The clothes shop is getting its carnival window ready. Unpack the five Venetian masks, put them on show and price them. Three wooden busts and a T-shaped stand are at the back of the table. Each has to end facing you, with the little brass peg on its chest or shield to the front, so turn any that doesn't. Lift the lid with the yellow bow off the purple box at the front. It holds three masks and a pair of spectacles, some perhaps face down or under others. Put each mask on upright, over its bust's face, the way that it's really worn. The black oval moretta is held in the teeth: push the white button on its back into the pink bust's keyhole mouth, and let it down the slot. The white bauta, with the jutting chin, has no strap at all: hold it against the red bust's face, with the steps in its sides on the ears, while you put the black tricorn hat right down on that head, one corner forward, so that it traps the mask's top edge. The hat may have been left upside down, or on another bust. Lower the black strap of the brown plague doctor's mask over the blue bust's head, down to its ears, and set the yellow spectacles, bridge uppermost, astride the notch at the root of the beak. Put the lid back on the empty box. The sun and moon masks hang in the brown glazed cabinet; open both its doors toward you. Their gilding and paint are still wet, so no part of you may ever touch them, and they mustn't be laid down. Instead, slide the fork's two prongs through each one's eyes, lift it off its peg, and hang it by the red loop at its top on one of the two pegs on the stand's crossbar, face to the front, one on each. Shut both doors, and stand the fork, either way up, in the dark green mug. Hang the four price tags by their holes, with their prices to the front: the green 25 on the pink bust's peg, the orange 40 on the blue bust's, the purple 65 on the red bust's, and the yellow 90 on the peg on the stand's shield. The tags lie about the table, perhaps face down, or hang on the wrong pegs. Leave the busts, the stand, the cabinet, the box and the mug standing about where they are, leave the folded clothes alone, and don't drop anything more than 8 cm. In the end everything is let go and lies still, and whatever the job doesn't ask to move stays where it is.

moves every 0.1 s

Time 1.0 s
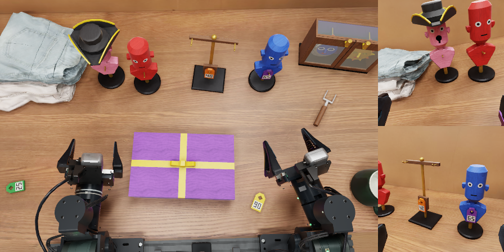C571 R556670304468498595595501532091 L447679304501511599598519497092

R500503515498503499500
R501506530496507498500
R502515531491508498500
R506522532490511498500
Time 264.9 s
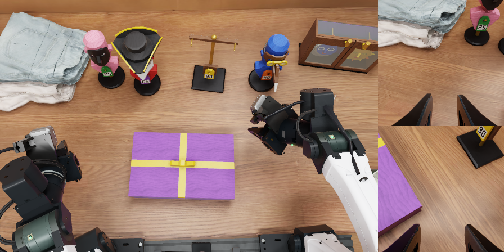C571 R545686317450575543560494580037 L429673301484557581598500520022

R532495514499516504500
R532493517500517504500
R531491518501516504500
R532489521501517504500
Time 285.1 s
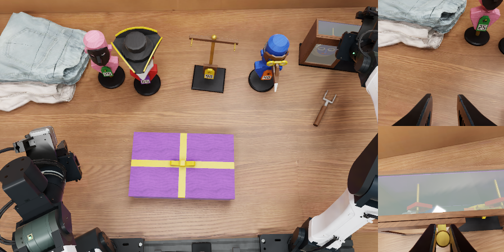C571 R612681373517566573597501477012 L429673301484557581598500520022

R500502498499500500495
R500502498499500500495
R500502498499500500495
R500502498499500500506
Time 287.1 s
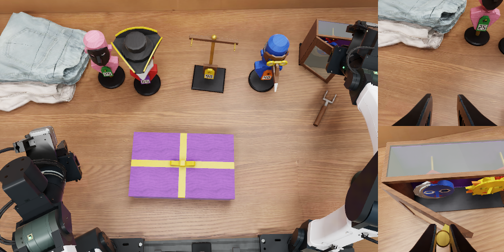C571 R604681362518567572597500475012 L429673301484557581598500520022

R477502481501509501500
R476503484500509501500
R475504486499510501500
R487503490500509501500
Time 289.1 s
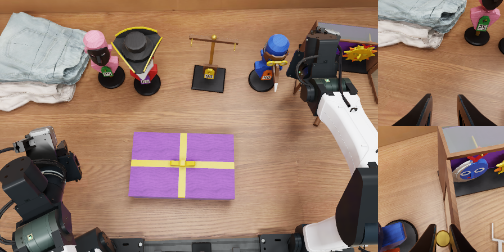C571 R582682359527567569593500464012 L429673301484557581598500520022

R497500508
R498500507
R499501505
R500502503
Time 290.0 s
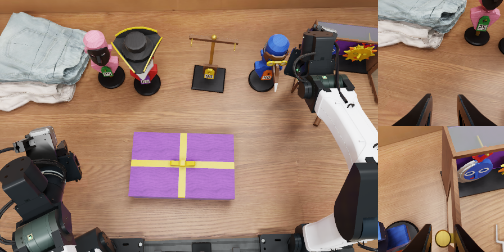C571 R581683361527568568593500464024 L429673301484557581598500520022

R502498501501501500511
R501493501
R501493501
R501493501
R501494501
R500494501
R500494501
R501494501
R501494501
R501495501
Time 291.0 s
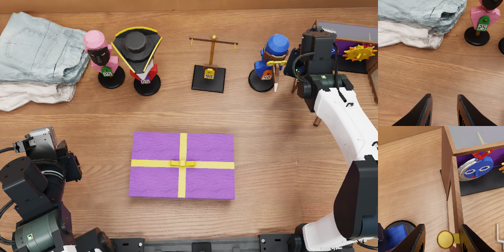C571 R581683361527568568593500463029 L429673301484557581598500520022

R500495501
R500495500
R501496500
R501496500
R500497500
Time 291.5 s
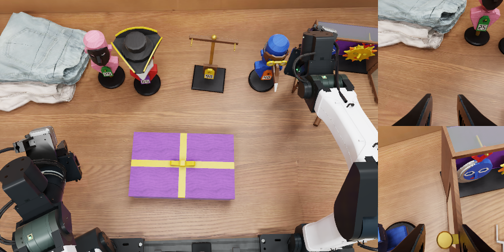C571 R581682361527567569593500463029 L429673301484557581598500520022

hold
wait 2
R499491496
R497482492
R497476487501501500518
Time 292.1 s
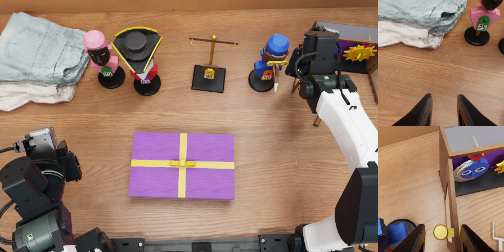C571 R582680359528567569593500463034 L429673301484557581598500520022

R496473485502501500518
R500485479501502501509
R504498474500504501500
R508518466498505500500
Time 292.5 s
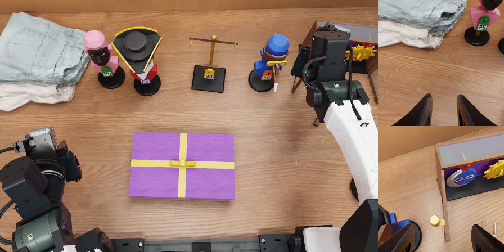C571 R582671353529563572592502461047 L429673301484557581598500520022

R510536460496506500500
R511541460496506500500
R511539462496505500500
R510536465496505500500
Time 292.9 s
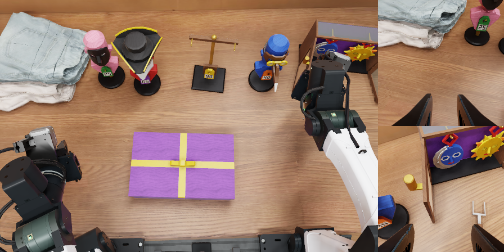C571 R584679341532563571590502457047 L429673301484557581598500520022

R511539465496505500500
R512542464496506500500
R510537470496505500500
R509538470496505501500
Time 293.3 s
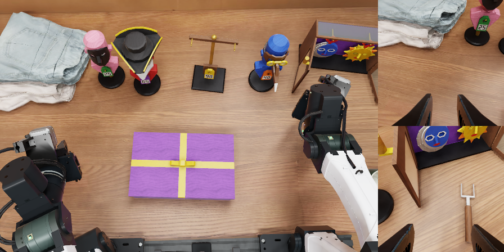C571 R587687332535562570589502454047 L429673301484557581598500520022

R510540469497505501500
R511545464496505500500
R508537472495504500500
R507537474495503500500
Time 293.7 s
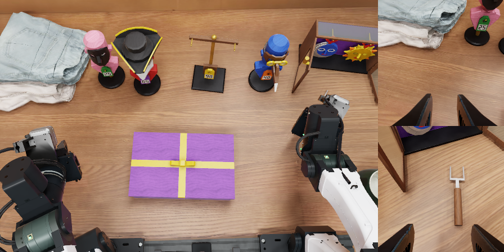C571 R589695325538562569587502451047 L429673301484557581598500520022

R507537476496504500500
R506535476495503501500
R508536483494503501500
R509534489495502501500
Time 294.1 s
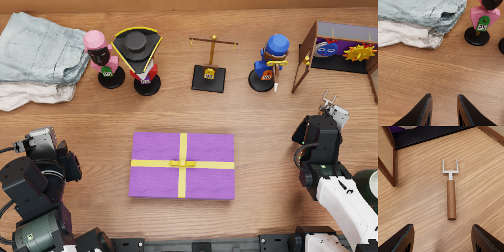C571 R591701322540560570585503448047 L429673301484557581598500520022

R506536489493501501500
R504536490492500501500
R503531495493499501500
R503529496492498501500
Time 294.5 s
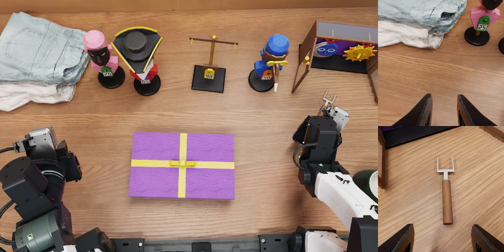C571 R594706323542560569584503446047 L429673301484557581598500520022

R502527495492498501500
R501524497493497501500
R501522498494497501500
R501521499494497501500
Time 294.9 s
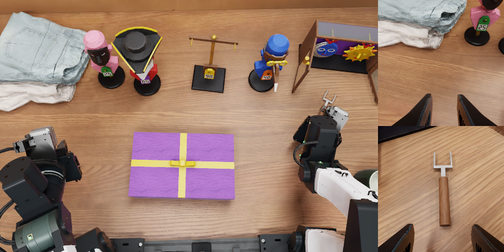C571 R595709324542561567584503446047 L429673301484557581598500520022

R501519500494497501500
R499516499495498501500
R498512499496498501500
R498509499497498501500
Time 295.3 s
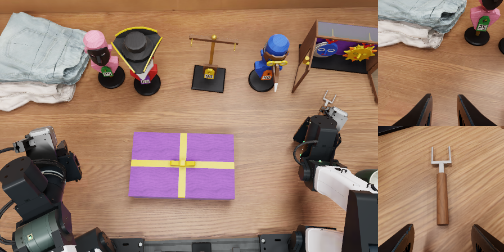C571 R596711324542562566584502446047 L429673301484557581598500520022

R498509499497498501500
R498509499497498501500
R498510499497498501500
R498508499497498501500
R499505499
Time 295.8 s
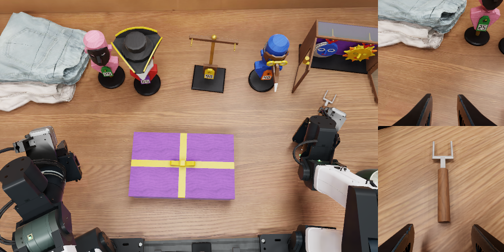C571 R595713324540564566585501447047 L429673301484557581598500520022

R499502499
R500502499
hold
hold
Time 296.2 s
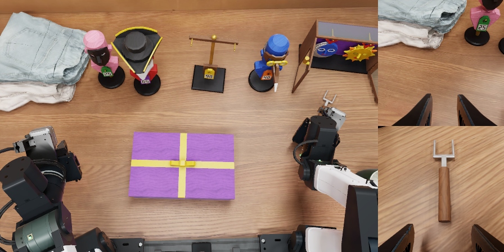C571 R595713324540564566585501448047 L429673301484557581598500520022

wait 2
R502504503
R505508506
R506509510
R506508512
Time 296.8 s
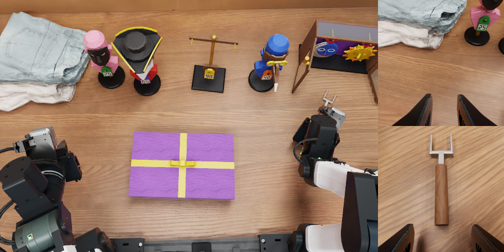C571 R597717325540565564585501447047 L429673301484557581598500520022

R503504509
R503503508
R504502508
R504503509501499499500
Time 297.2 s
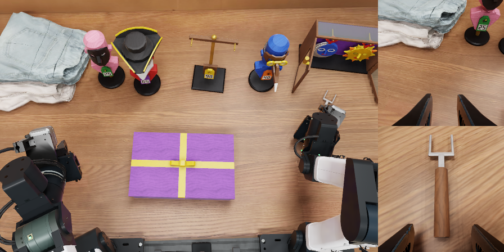C571 R598719327540565564585500447047 L429673301484557581598500520022

R502502506
R502502506
R503502507
R504503508
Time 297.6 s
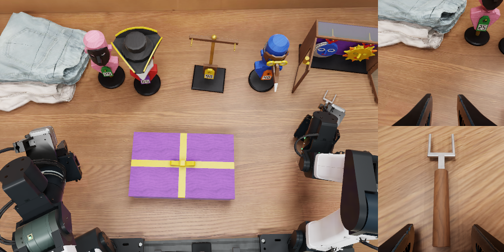C571 R599720329540565564585500448047 L429673301484557581598500520022

R503503507
R502501505
R500499503
R500498503
